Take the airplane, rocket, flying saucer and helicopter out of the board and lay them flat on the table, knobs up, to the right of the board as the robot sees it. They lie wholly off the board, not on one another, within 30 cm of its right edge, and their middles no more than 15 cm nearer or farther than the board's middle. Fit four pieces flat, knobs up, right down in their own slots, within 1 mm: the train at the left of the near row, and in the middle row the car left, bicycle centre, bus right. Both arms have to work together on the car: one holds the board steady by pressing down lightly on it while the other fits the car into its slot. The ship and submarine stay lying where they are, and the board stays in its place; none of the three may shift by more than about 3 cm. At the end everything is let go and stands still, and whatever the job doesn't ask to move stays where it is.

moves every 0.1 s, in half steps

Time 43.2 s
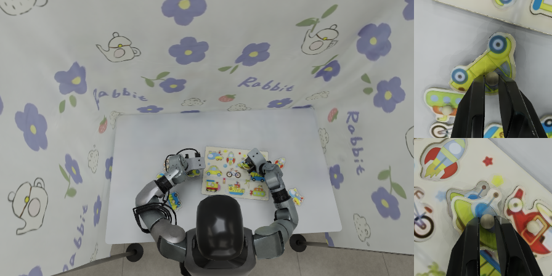C568 R553763322467583545580499560011e578721263 L489757313522598501512498401012e451712276

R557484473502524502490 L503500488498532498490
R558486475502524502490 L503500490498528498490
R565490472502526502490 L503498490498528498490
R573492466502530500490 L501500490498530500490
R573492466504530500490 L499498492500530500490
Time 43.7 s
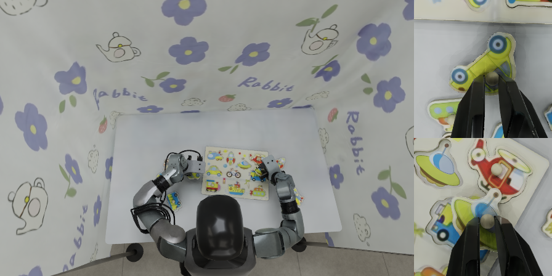C568 R566762316475583549589500545011e582722254 L489757311523597496491498400012e450710275

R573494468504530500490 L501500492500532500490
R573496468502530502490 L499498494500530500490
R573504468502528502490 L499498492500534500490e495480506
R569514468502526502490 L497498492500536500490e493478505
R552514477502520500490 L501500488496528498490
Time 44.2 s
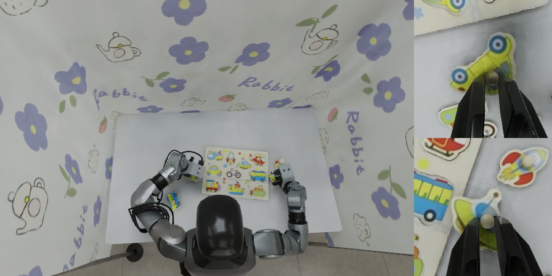C568 R582763309487583554597499525011e583722244 L488757309519598491467498406012e449707276

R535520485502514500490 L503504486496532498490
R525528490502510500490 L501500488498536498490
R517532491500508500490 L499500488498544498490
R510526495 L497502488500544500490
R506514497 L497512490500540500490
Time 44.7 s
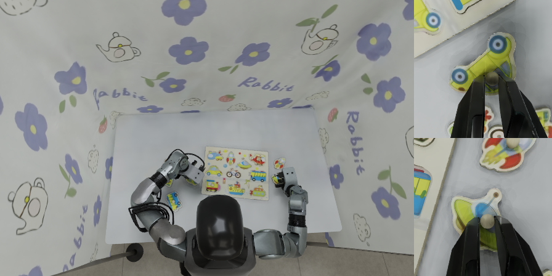C568 R586768307490582556598500518011e582723241 L488758306517597484440498420012e449706277

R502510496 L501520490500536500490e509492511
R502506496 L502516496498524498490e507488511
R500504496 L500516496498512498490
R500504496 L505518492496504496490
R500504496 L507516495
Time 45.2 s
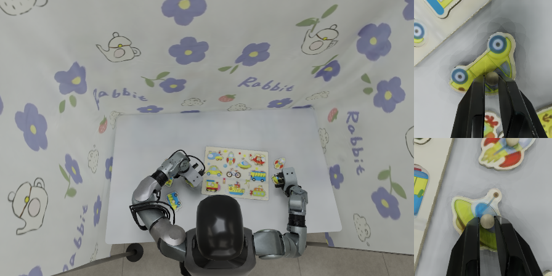C568 R586769307490583556598500518011e582724241 L487761305514598483430498429012e450705278

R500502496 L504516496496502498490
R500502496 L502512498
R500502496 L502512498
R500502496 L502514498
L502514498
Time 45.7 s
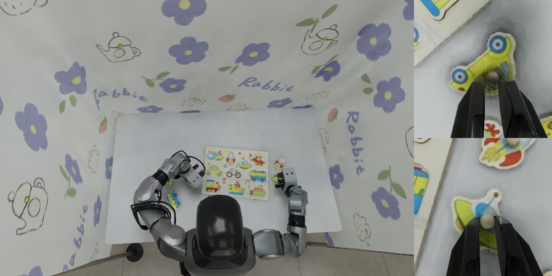C568 R586769307490583556598500518011e582724241 L487763305514597482429497430012e451706278

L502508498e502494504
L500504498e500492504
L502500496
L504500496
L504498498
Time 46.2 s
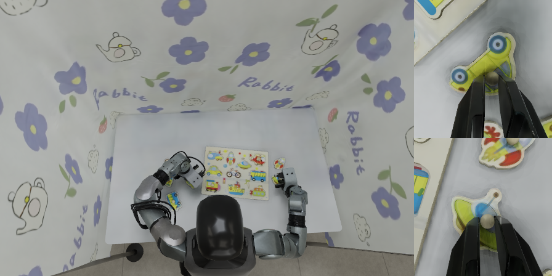C568 R586769307490583556598500518011e582724241 L487765305514597482429497430012e452706279

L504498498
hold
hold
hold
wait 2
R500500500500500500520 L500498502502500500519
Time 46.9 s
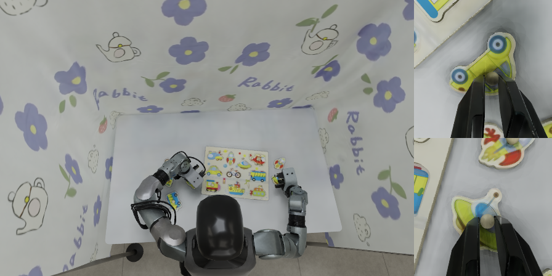C568 R586769306490583555598500518013e582724241 L487765304515597481429497430013e452706279

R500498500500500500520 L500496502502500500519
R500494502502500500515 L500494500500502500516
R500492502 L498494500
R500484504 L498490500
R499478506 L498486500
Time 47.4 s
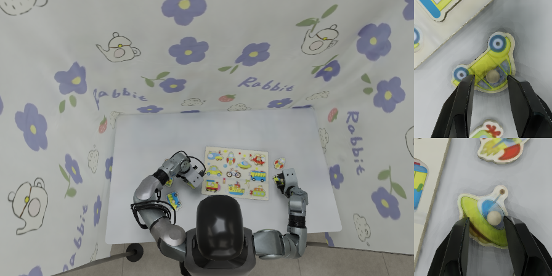C568 R587769305491583554599500516029e582723241 L487763305515597481429497430030e451705279

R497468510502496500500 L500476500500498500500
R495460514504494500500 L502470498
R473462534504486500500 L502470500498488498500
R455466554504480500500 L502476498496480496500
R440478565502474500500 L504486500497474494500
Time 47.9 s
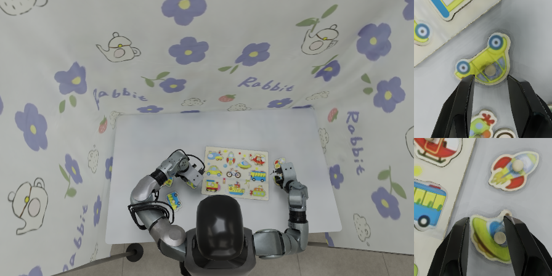C568 R582762311487583555597500524029e583722246 L487758305517597482434497425030e449703278

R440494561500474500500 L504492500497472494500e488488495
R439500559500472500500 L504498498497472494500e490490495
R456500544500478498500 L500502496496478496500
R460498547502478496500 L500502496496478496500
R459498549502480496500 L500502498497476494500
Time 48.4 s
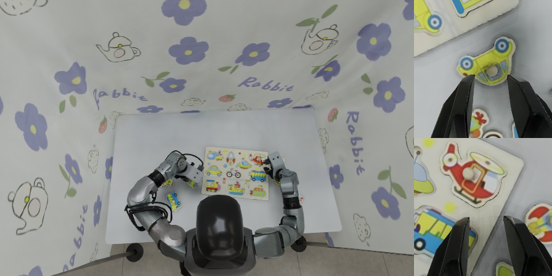C568 R571763321477583551592501540029e582720257 L488757305523596484449498414030e448701277

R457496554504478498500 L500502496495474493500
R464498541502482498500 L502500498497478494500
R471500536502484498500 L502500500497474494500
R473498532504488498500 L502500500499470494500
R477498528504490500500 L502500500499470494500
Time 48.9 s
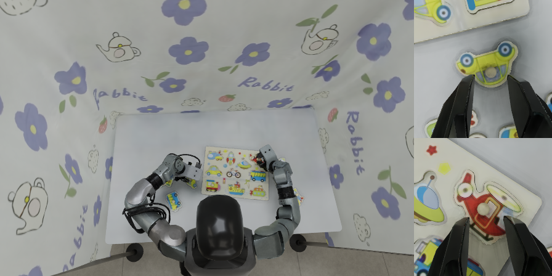C568 R564764328473584547587501549029e579719265 L488757305530594487467497406030e446701275

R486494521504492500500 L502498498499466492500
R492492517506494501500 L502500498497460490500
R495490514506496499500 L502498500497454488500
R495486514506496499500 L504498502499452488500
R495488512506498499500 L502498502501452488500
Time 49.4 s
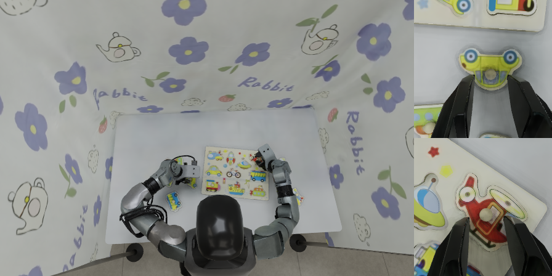C568 R563765329471584547586501551029e578719266 L488757306540592497498498400030e443702271

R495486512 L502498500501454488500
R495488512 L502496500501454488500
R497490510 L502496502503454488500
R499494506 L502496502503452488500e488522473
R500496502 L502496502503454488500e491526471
